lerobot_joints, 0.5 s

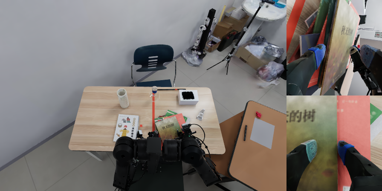R joints -34 36 -1 101 29 12 -13, 232 -195 92, 71 30 -64, 34 -94 -6, 31. L joints 36 -6 18 103 -69 -3 17, 188 -8 115, 70 -58 -41, 24 -35 91, 54. Camera -174 41 1218, 53 3 -85, 3 -100 -2
{"right_j1.pos": -33.5, "right_j2.pos": 36.3, "right_j3.pos": -0.8, "right_j4.pos": 100.9, "right_j5.pos": 29.2, "right_j6.pos": 11.5, "right_j7.pos": -13.3, "right_grip.pos": 33, "left_j1.pos": 35.8, "left_j2.pos": -5.5, "left_j3.pos": 18.5, "left_j4.pos": 103.4, "left_j5.pos": -68.6, "left_j6.pos": -3.3, "left_j7.pos": 16.9, "left_grip.pos": 58}

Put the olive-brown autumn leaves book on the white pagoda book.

{"right_j1.pos": -34.1, "right_j2.pos": 36.7, "right_j3.pos": -0.4, "right_j4.pos": 101.5, "right_j5.pos": 30.0, "right_j6.pos": 12.2, "right_j7.pos": -14.4, "right_grip.pos": 32, "left_j1.pos": 33.6, "left_j2.pos": -7.0, "left_j3.pos": 21.9, "left_j4.pos": 100.6, "left_j5.pos": -69.8, "left_j6.pos": -3.3, "left_j7.pos": 13.5, "left_grip.pos": 57}
